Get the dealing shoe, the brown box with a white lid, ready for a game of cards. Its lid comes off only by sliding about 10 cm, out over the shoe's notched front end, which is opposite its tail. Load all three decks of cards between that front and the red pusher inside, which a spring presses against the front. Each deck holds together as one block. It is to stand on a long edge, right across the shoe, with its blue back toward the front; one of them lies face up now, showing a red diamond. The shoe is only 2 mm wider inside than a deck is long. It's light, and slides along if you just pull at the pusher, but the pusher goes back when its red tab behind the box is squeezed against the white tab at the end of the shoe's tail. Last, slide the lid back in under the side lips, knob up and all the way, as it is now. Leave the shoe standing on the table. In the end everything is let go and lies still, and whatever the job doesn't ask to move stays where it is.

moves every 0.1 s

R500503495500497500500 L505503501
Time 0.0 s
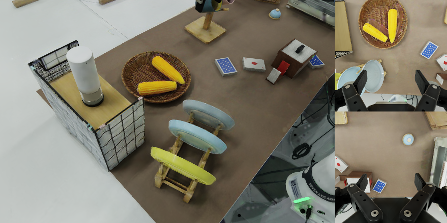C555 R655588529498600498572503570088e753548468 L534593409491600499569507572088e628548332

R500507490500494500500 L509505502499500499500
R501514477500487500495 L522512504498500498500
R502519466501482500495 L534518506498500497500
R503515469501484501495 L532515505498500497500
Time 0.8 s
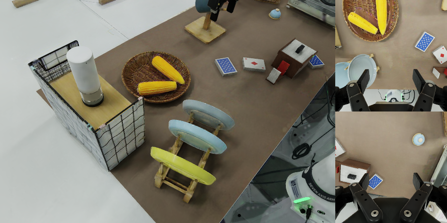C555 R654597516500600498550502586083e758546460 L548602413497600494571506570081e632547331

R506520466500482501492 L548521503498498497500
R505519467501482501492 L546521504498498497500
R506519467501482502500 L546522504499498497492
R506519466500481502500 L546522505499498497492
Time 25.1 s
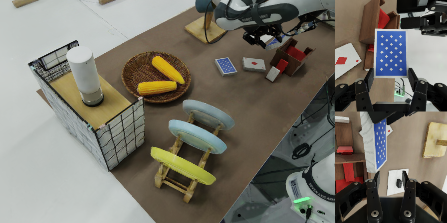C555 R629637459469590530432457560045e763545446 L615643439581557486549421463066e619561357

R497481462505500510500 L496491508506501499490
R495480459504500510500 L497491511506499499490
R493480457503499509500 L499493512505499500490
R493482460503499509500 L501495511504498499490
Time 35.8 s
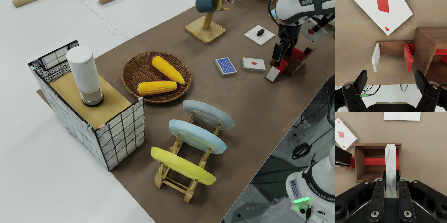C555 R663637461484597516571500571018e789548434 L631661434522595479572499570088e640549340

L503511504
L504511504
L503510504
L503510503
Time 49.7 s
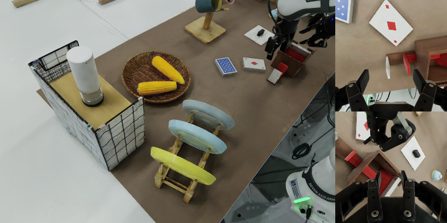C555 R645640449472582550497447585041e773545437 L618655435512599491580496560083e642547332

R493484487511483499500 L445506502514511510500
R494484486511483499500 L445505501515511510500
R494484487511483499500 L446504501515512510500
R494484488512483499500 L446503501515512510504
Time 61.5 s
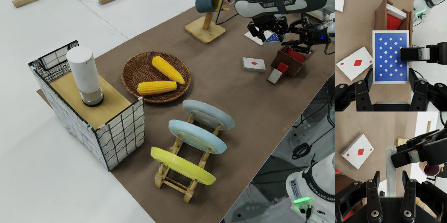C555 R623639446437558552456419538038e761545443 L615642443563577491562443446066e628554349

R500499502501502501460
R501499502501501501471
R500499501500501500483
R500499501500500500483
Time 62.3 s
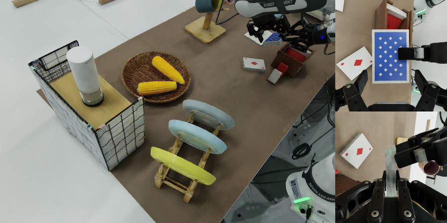C555 R623639447438557553457418538018e761545443 L615642443563577491562443446087e628554349

L496494501499499500500
L492489502498498500500
L486481502495494502500
L481473501492490504500
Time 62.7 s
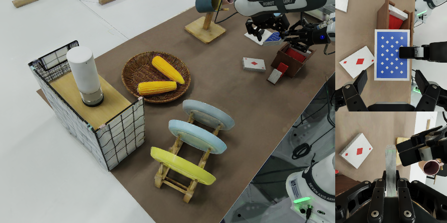C555 R623639447438557553457418538018e761545443 L613640443562578492565443449088e628554349

R504499500498503501490 L489480497488485507500
R508498501495507501490 L498490493485482508500
R514497503490513502490 L504496492488487506500
R519495504487518502490 L505500494492492504500
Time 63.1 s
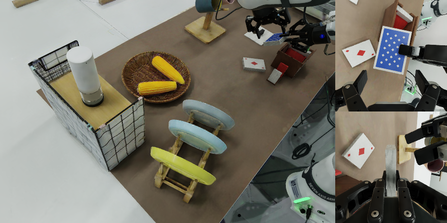C555 R624640447441561553460421547018e761545442 L611636442559580492573443464088e629553347

R522492505486520503490 L503502496496495503500
R524491506485521503490 L500502498497497503500
R526490506485522504490 L503506496494491505500
R527491507485522504490 L508509493490486508500
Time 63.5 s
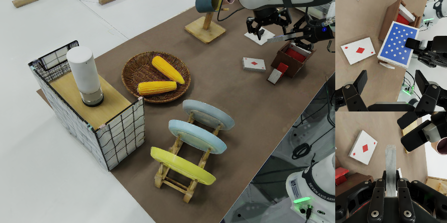C555 R629639448451569554473430566018e764545440 L612637442557581492577443470088e630552346

R528492507485522504490 L513511491487482510500
R529493507485523503490 L516511489486480511500
R530493507485523503490 L517511488485479511500
R529493507485523503490 L517511488485479511500
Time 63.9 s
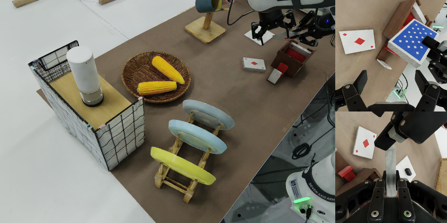C555 R635638450461576552491441580018e769545438 L616641439551586490585448494088e633550343

R529493507485522503490 L516511488485479511500
R529494507484522503490 L515511488486479512500
R530494507484522503490 L515512489486479512500
R530494506484523503490 L515511489486478512500
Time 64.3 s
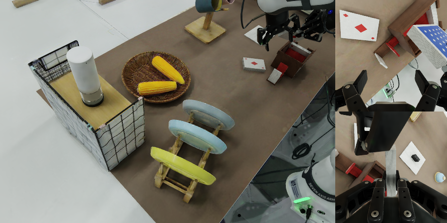C555 R641637452470584546511455589018e773545437 L621644436544589486589459519088e636549340

R530493506485523503490 L515511489486478511500
R529493505484522504490 L515511489486478511500
R529493505484522504490 L515512489486479511495
R529494505484522504490 L515512490486479512495
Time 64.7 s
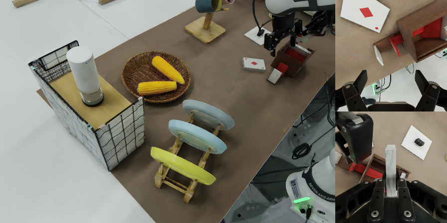C555 R647636453477590537532471590018e777546436 L625648433538591481586473543086e638548338

R530494505484523503490 L515511490486479512495
R529494504484523503490 L514511491486479512500
R528494503484521503490 L511515493488481510500
R525494502486518503490 L507517495490484509500
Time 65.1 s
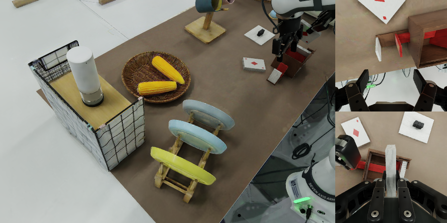C555 R653634455482594527551485585018e781546435 L630652429533591475577489562083e640548338

R522495501488516503490 L504519497493488507500
R518496500491512502490 L502515500495491505500
R515500499493510502490 L501514503496494504500
R512503498493508501490 L500513504497496503500
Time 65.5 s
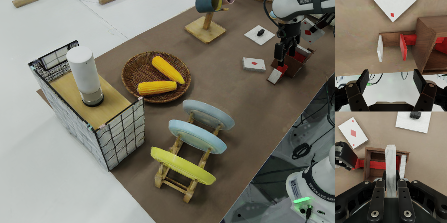C555 R656634455483596522560493579018e784547435 L630656428531591473572496569083e640548338

R511505498493508501490 L500513505498497503500
R509506498493508501490 L500514505498497502500
R508506499493508502490 L500514505498497502500
R507506498494508502490 L499513505498497502500
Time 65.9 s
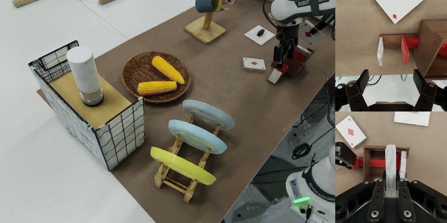C555 R657636455484597518565496575018e784546435 L630659428531591472570498571083e640549340

R506504498495506502490 L500510505499498502500
R504501498496504502490 L500507505
R503499499497502502490 L500504505
R502499499497502502490 L500503505
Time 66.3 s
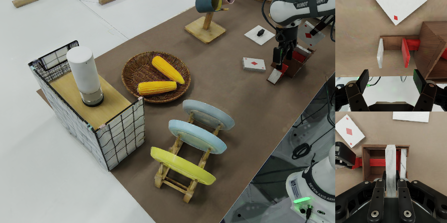C555 R658637455485597517567497574018e785546435 L630660428530591472569499572083e639549341

R502499499497502502490 L500503505
R502499499497502502490 L500503505
R502499499498501502490 L499502504
R502499499 L499501503
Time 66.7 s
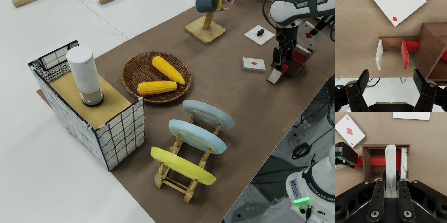C555 R658637455485598515569500573018e785546435 L631661428529591472569500572083e639549341

L498500502
L498499502
L499498502
L499498501
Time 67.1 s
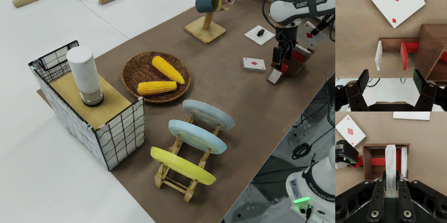C555 R659637455483597515569501573018e786547435 L630661429529592473569500572083e639549342

hold
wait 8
L501504498
L501508498
L501517498
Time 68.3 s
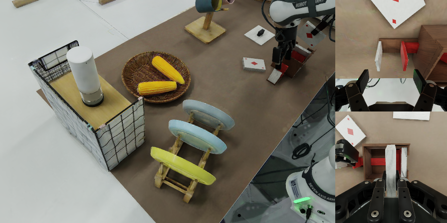C555 R659637455483597515569501573018e786547435 L630662429529591472569500572083e639549342

L501524499
R499502500 L500526499
R499503501 L500526501
R499506501 L500519501
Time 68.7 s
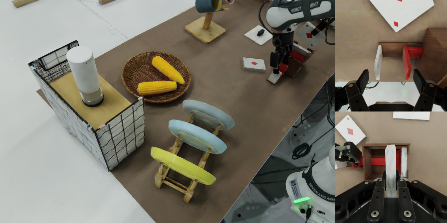C555 R659637455483597515569501573018e786547435 L631668429530591470569501573083e638551345

R499509501 L500512502
R499512501 L497505499503501500484
R499513501 L493502496503501500484
R499512500 L491501494503501500473
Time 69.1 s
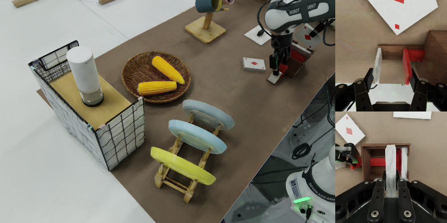C555 R659640455483598515569501573018e785546436 L630669428530590470568502573067e638551346

R499511500501500501490 L490501492503501500487
R499509499 L491501491503501500488
R500508499 L492502491503502500483
R501507499 L493502490503502500484
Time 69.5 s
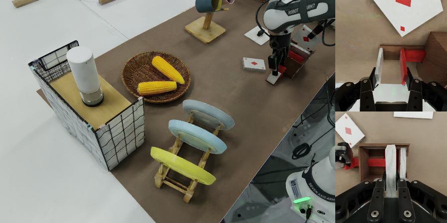C555 R658642455483597514568502573018e785546436 L628669427530591470568502573046e637551346

R500506499 L492502488503502500484
R500505499 L497503491504502499483
R500503499 L498503493504502499483
R500503499 L498504493504502499462
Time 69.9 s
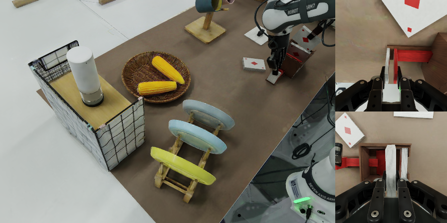C555 R658643455482597514568502573018e784546436 L626668426529591470568503573022e637550344

R500502499 L501505495504502499477
R500502499 L503504497504502499480
R500502499 L503504497504502499486
L504504497503502499486
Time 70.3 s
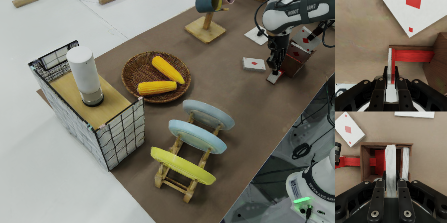C555 R659643455482597515568501573018e784546436 L625668425529591471569502573014e638550344

L504504497502501499486
R500500502 L504504497
R500500502 L504504497
L504504497
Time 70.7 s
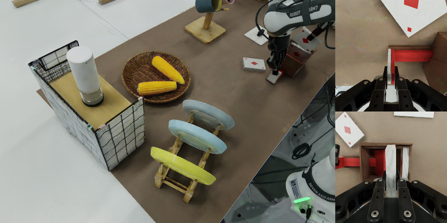C555 R659644455482597515569501573018e784546436 L625668425528592473569500572014e638549342

L504504497
L504504497
L504504497
L504504497
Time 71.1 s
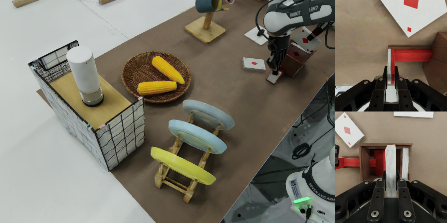C555 R659644455482597515569501573018e784546436 L625668425528592473569500572014e638549342

L504504497
L504504497
R499503500 L504504497
R498507499500502500490 L504504497
R499510499 L504504497
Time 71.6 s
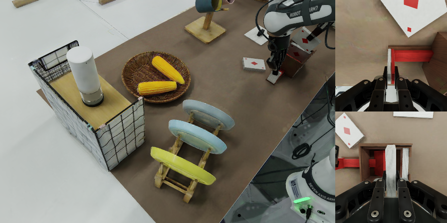C555 R658644455482597516569501572018e784546436 L625668425528592473569499572014e638549342

R499512499 L504504497
R499512500 L504504497
R500511500 L504504497
R502509498 L504504497
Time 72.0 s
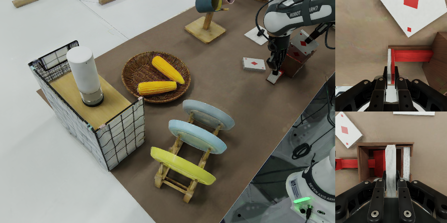C555 R658648455483597516570501572018e782546436 L625668425529592473569499572014e638549342

R503507497 L504504497
R504504496499501500490 L504504497
R504503495498502499490 L504504497
R503502496497502498490 L504504497
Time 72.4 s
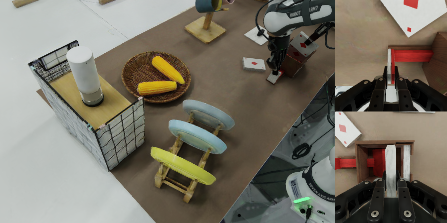C555 R659649454483597516571501571018e782546436 L625668425529592473569499572014e638549342

R502502497495502496490 L504504497
R501503498493502494490 L504504497
R499503499491501492490 L504504497
R499501498492501493490 L504504497
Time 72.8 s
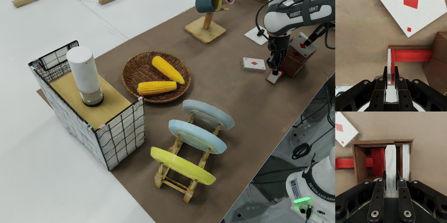C555 R659651455486598514572500569018e780546437 L625668425529592473570499572014e638549342

R498499497493500495490 L504504497
R499498496494499496490 L504504497
R501497495495499496490 L504504497
R502496495495498497490 L504504497
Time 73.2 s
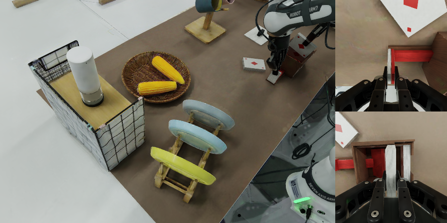C555 R658651455488599512573501569018e778545438 L625668425529592473570499572014e638549342

R502496495496498497490 L504504497
R501497497496498498490 L504504497
R501498497498498498490 L504504497
R501500497 L504504497
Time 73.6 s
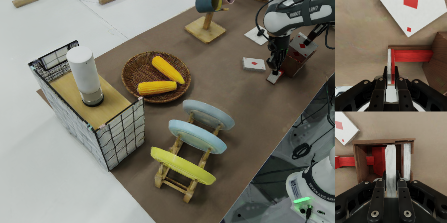C555 R659650455490599509572501570018e778545439 L625668425529592473570499572014e638549342

R501501497 L504504497
R501501497 L504504497
R501501498 L503504497
R501501498 L503504497
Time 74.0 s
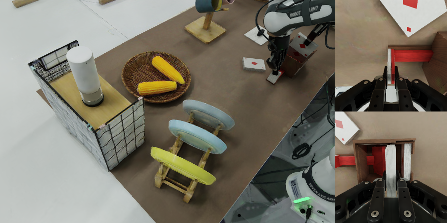C555 R659650454490599509571501570018e777545439 L625668425529592473570499571014e638549342

R501501498 L503504497
L503504497
L503504497
L503504497
L503504497
R501503499 L503504497
R502505499500502500490 L503504497
R502507498 L503504497
R503509498 L503504497
R503511498499503499490 L503504497
R503512498498503499490 L503504497
R502513499496503497490 L503504497
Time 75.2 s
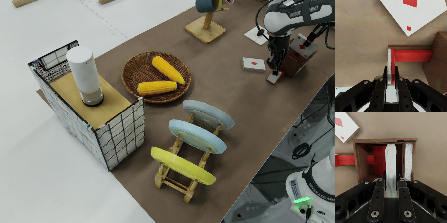C555 R659651454491599508571501570018e776545440 L625668425529592473570499571014e638549342

R500513501495503496490 L503504498
R499512502494502494490 L502504498
R497511503493500493490 L502504498
R495511504494498494490 L502504498
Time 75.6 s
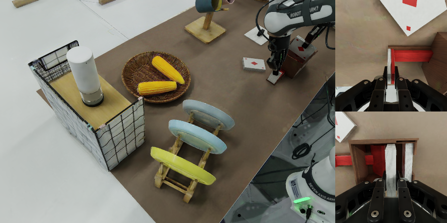C555 R659654454495600503573501569018e773544442 L626668425529592473570499571014e638549342

R494512505495497495490 L502504498
R494515505497497497490 L502504498
R494515506498497498490 L502504498
R494517505 L502504498
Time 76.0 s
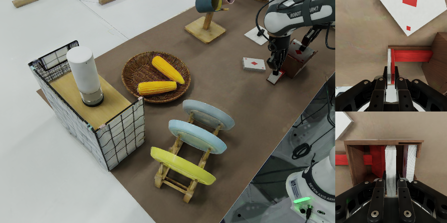C555 R658658454500600499571501570018e767544445 L626668425529592473570499571014e638549342

R494519505 L502504498
R494516505 L502504498
R494515505502498503490 L502504498
R495514506503498503490 L502504498
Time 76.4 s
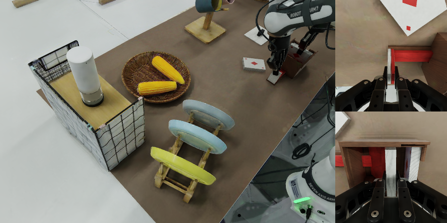C555 R658663454501600497571501570018e764544447 L626668425529592473570499571014e638549342

R495513506503498504490 L502504498
R496509507503498503490 L502504498
R496508507503498503490 L502504498
R496509507504498503490 L502504498
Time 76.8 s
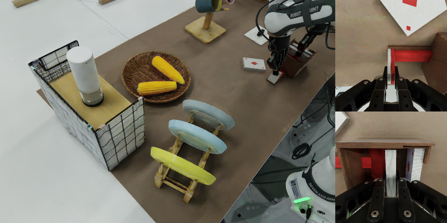C555 R658665454501600496571502570018e762545448 L626668425529592473570499571014e638549342

R496509508504498503490 L502504498
R497509508504499503490 L502504498
R497508508503499503490 L502504498
R497506508503499503490 L502504498
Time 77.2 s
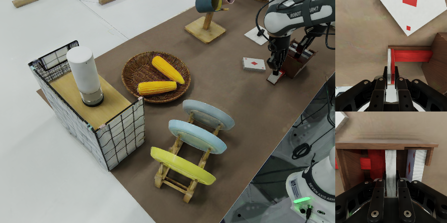C555 R658667454501600496571502571018e761545448 L626668425529592473570499571014e638549342

R497504508504499503490 L502504498
R497503508504499503490 L502504498
R497502508504499503490 L502504498
R497501507503500503490 L502504498
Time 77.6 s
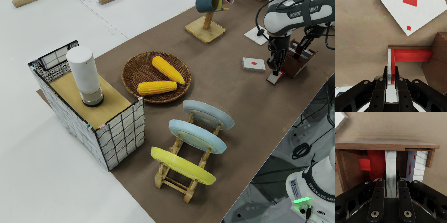C555 R657668454501600498570501572018e761545448 L626668425529592473570499571014e638549342

R497500506502501502490 L502504498
R498500506502501502490 L502504498
R498500506 L502504498
R498500506 L502504498
